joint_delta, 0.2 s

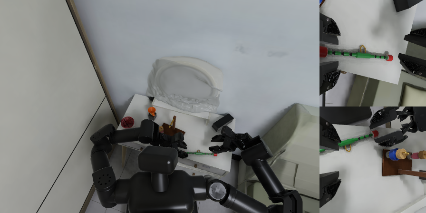R joints 63 -59 -75 -141 -42 43 63, 292 -323 94, 28 57 -77, 89 -45 0, 41. L joints -71 25 -74 -123 82 61 7, 275 -168 41, -2 -71 -70, -100 0 4, 32. Camera -157 -5 1175, 57 0 -82, -3 -100 -2

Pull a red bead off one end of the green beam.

R532514541581567351581499 L463464487521457524435499
